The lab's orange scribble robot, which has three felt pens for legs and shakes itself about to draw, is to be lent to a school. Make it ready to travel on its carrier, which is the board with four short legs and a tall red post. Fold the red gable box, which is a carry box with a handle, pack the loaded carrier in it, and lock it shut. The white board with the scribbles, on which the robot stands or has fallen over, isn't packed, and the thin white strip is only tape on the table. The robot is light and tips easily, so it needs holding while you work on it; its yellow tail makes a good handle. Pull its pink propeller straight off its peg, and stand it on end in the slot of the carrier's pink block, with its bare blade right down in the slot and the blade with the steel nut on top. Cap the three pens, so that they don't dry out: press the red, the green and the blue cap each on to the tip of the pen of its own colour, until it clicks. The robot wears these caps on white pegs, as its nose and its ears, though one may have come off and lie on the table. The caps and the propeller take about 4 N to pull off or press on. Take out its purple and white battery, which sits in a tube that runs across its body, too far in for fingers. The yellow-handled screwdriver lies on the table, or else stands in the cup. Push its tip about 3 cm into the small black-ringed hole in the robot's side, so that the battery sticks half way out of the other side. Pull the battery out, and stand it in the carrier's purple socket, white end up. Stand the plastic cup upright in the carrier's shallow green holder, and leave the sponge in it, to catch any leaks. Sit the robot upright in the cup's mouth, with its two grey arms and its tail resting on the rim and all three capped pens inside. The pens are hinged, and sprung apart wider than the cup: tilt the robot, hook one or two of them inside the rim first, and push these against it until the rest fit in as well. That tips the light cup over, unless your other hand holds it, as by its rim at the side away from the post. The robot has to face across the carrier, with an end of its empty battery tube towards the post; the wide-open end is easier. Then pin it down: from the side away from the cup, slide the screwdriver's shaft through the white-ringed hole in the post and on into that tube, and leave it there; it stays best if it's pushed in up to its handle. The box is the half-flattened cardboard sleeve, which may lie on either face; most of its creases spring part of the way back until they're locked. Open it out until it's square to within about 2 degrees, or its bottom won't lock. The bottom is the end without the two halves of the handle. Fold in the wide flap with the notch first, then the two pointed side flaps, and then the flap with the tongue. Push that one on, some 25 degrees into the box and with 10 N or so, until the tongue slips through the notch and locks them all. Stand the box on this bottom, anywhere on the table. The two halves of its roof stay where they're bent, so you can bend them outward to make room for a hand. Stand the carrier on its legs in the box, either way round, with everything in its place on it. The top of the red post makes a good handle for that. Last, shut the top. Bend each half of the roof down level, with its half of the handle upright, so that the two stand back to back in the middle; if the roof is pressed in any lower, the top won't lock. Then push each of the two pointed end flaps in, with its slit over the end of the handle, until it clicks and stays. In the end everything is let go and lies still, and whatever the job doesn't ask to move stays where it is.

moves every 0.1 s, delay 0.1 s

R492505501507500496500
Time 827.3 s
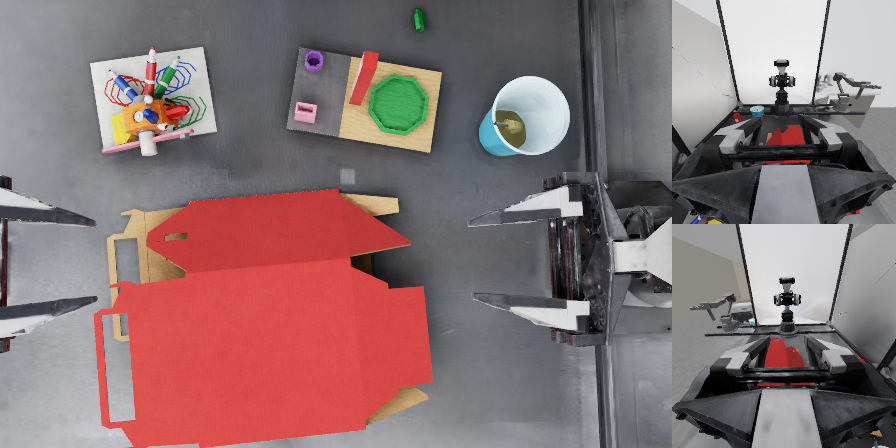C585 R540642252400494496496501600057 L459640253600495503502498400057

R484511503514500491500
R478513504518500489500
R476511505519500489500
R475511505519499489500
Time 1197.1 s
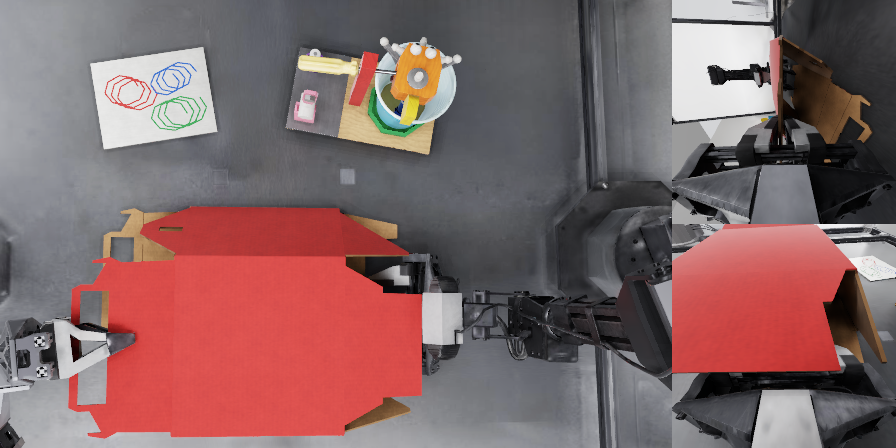C585 R519718236409542500500501600056 L456692231598517509483599500003

R510521503501500492500
R510521503501500492500
R510521503501500492500
R511521503501500492500
R511521503501500492500
R511522503501500492500
R511521503501500492500
R511521503501501492500
R511521503501501492500
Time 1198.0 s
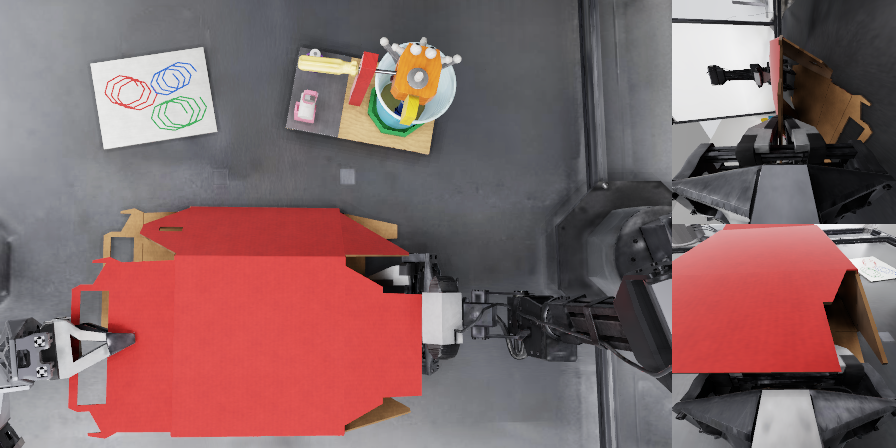C585 R519718236409541500500501600056 L456692231598517509483599500003

R511521503501500492500
R511521503501500492500
R511521503501500492500
R511521503501500492500
R511521503501500492500
R511522503501500492500
R511522503501500492500
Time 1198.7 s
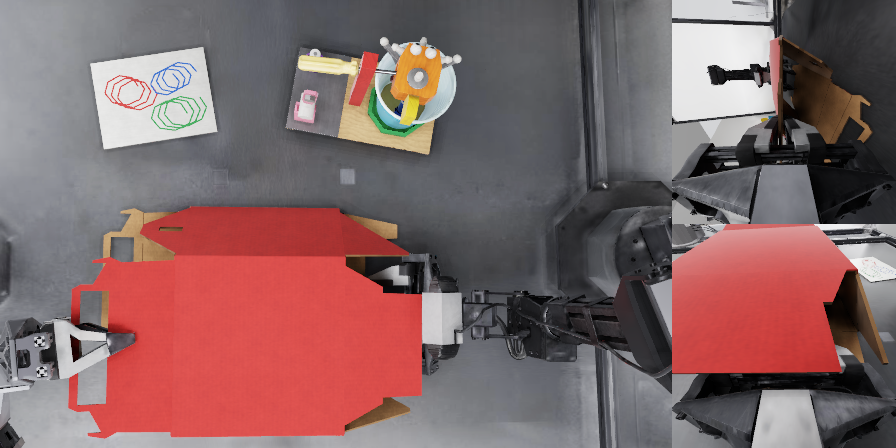C585 R519718236409541500500501600056 L456692231598517509483599500003

R511521503500500492500
R511521503501500491500
R511521503501501491500
R511521503501501491500
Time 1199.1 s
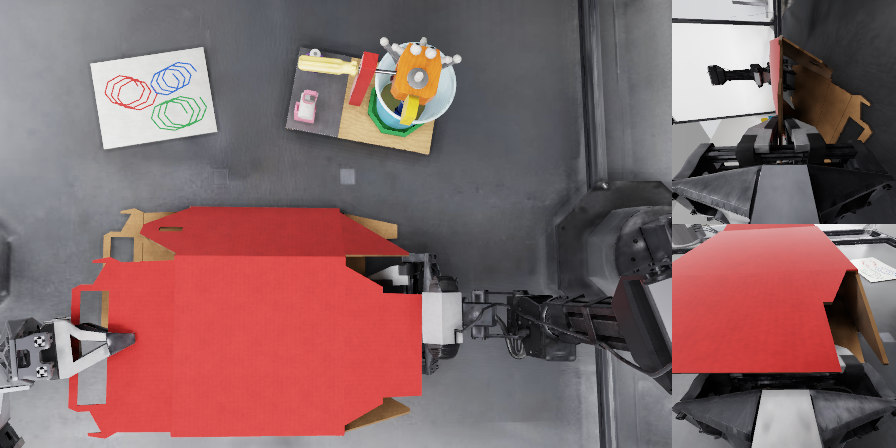C585 R519718236409541499500501600056 L456692231598517509483599500003

R512522503501500491500 L501496506500500502498
R512521503501500491500 L501492512500500504498
R511520503501500491500 L501489517500499505498
R511519503501500491500 L502489518500499506498
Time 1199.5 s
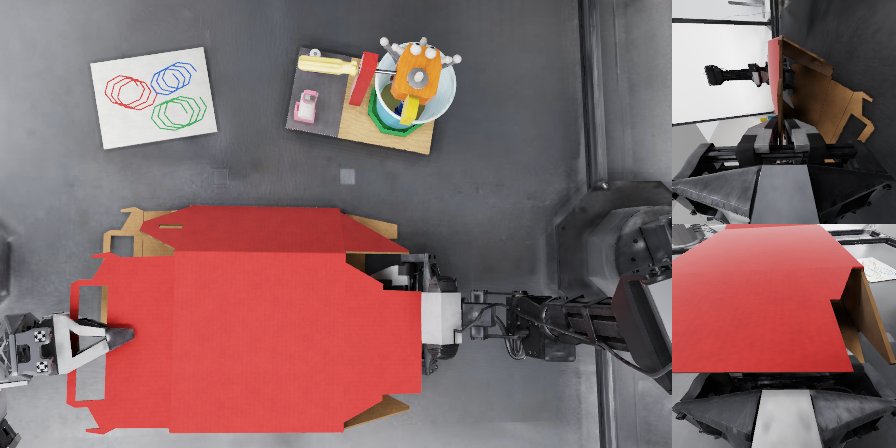C585 R519718236409541500500501600056 L456691233598520508480598500003

R512519503501500491500 L502490519499499506498
R512519503501500491500 L502491519499499506498
R512519503501500492500 L501493518499499506498
R512519503501500492500 L501494517499499505498
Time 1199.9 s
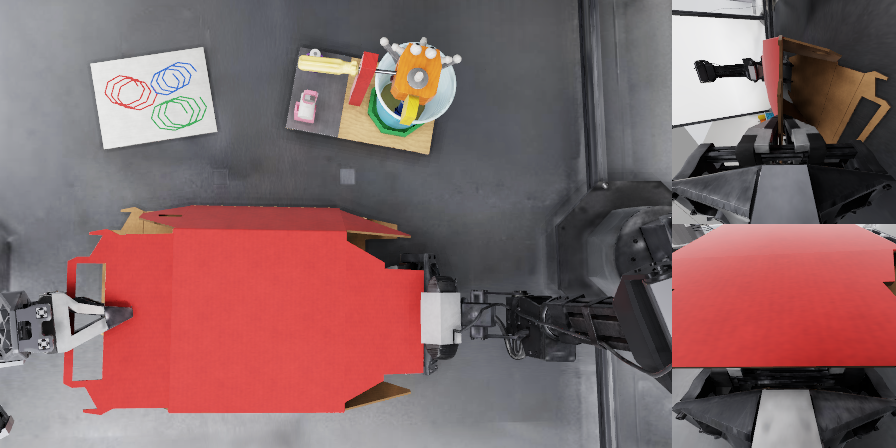C585 R519718236409541500500501600056 L456688238596527509473596500003

R512520503501500492500 L501497510499500504498
R512520503501500492500 L502498508499500503498
R513521502501500492500 L502498507499500503498
R513522502501500492500 L502497507
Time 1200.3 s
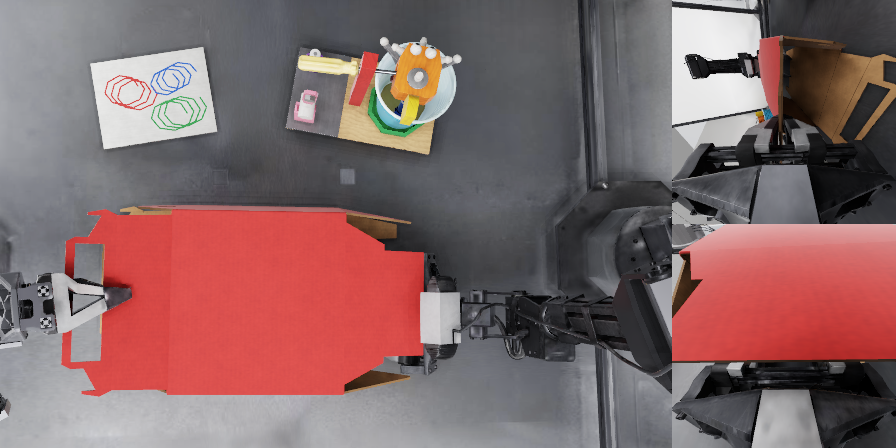C585 R518718236409541500500501600056 L456686244594532509468595500003

R512522503501500492500 L502498504499500502498
R512523503501500491500 L502498504500500502498
R512522503501500491500 L502498505500500503498
R513524502501500491500 L503498506500500503498
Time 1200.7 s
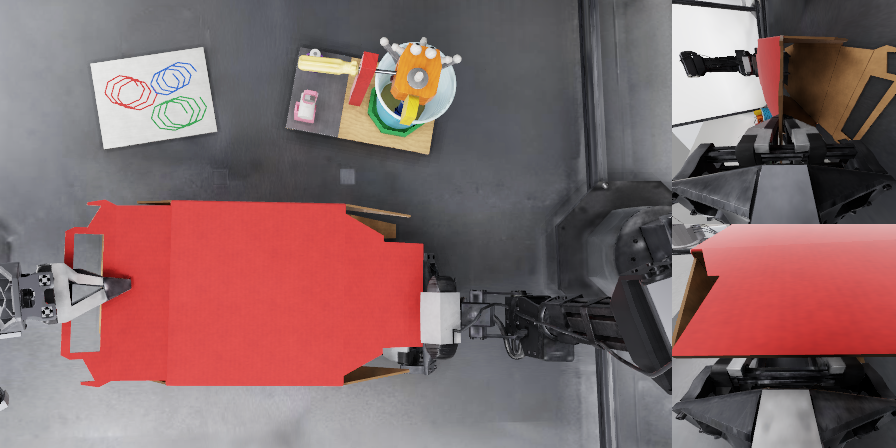C585 R518718237409541500500501600056 L456686247593535510465594500003

R513523502501500491500 L503498503
R513523503501500491500 L503498500
R514523503501500491500 L503499499
R514523503501500491500 L503498499
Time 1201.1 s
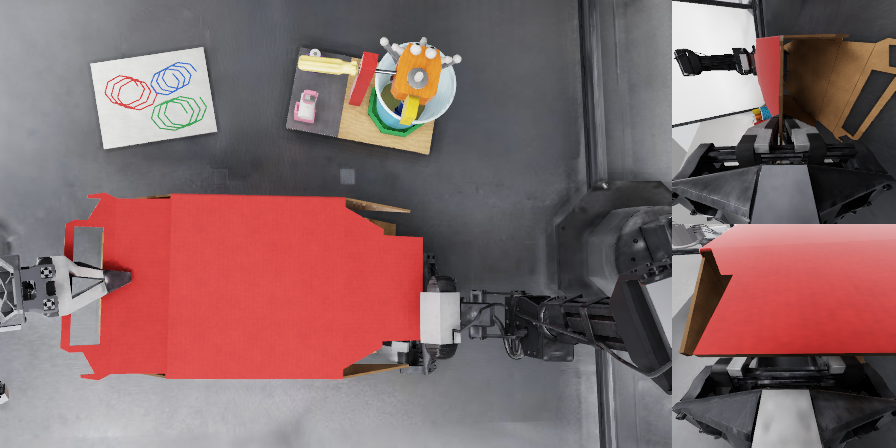C585 R518718237409540500500501600056 L456686248593536510463593500003

R513523502501500491500 L503498498
R513522502501500491500 L503498498
R514523503501500491500 L503498498
R513523503501500491500 L503498498
R513522502501500491500 L503498498
R514523503501500491500 L503498498
R513522502501500491500 L503498498
R514523502501500491500 L503498498
R509511502500500493500 L503498498
R505500502500500496500 L503498498
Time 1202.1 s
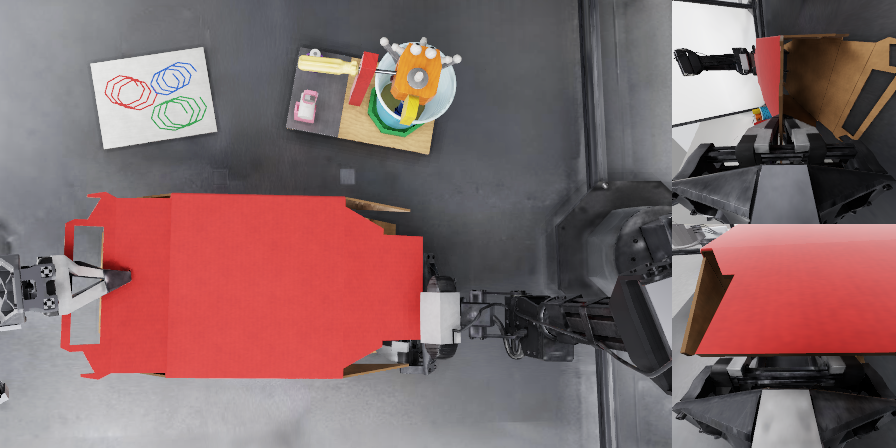C585 R518718237409541500500501600056 L456686248593536510463593500003

R508492501500501498500 L503498498
R511484501500502501500 L503498498
R524483501500504501484 L503498498
R535485499500505499484 L503498497
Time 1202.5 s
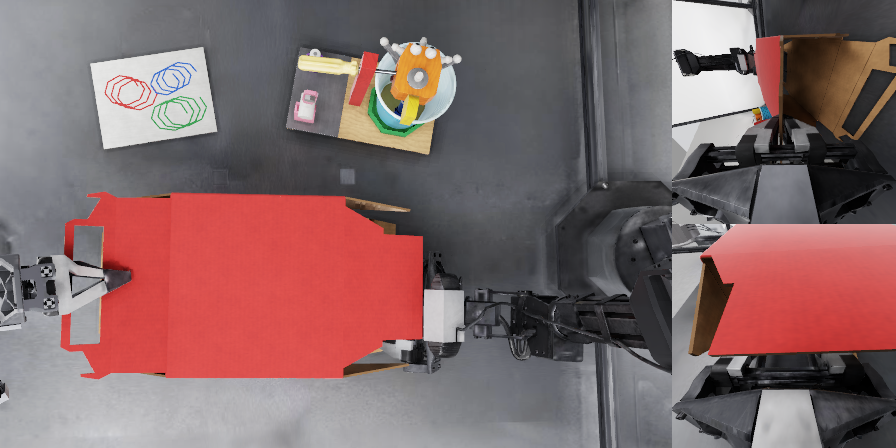C585 R521716238410543502503501600052 L456686248593536510463593500003

R535490499500504499491 L503498498
R536491500500505499485 L503498497
R539491502501507498486 L503498497
R532493501501505498493 L503498497
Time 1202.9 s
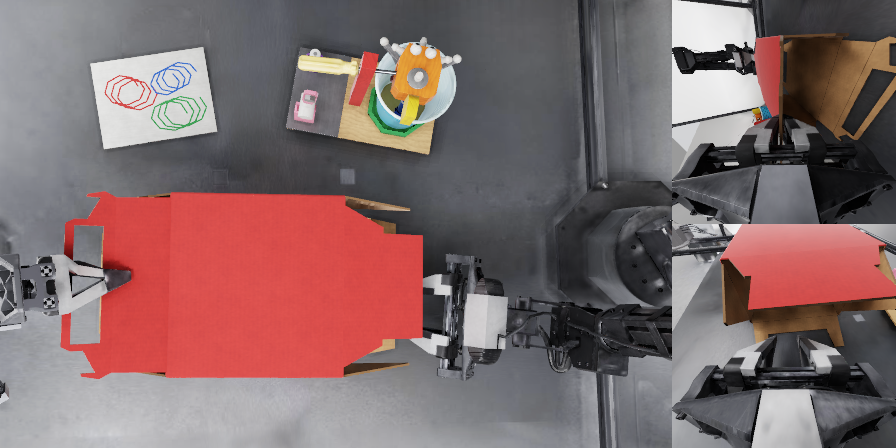C585 R532712237411544509510501599031 L456686249593536510463593500003

R530493501500507499489 L504497497499501501498
R531493504500510499490 L505496497499501502498
R532491500500515500488 L506493497500500505498
R531490499501519500492 L507491496500500506498
